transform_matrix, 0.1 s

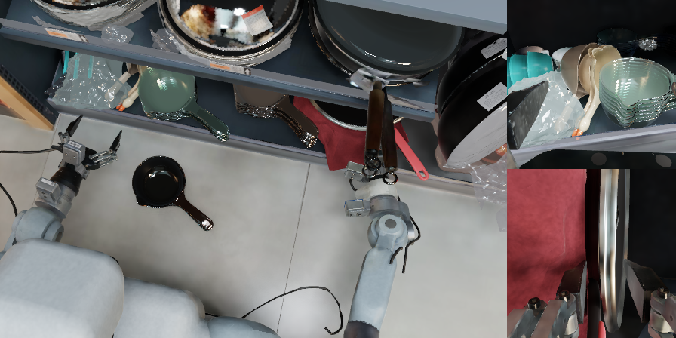R 598 -428 125, 94 26 -21, 19 10 98, 33. L 427 217 240, 96 -14 -24, -15 -99 -2, 101. Camera 90 -231 1524, 23 5 -97, 22 -98 0
right matrix: -0.271 0.187 0.944 0.598 0.962 0.095 0.257 -0.428 -0.042 0.978 -0.206 0.125; gripper: 0.033
left matrix: 0.229 -0.151 0.962 0.427 -0.056 -0.988 -0.142 0.217 0.972 -0.021 -0.235 0.240; gripper: 0.101

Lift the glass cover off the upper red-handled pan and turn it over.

right matrix: -0.272 0.221 0.937 0.592 0.961 0.105 0.255 -0.426 -0.042 0.970 -0.241 0.107; gripper: 0.000
